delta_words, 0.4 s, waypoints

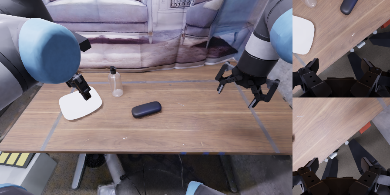R 268 347 324, -2 100 -2, 74 0 -67, 85. L -221 334 351, 7 99 10, 77 1 -64, 85. Camera 656, -1 73 69, 100 2 0

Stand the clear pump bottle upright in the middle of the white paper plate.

R right 0 L right 4 down 70 away 106 tipaway 19 ccw 11 tipright 14
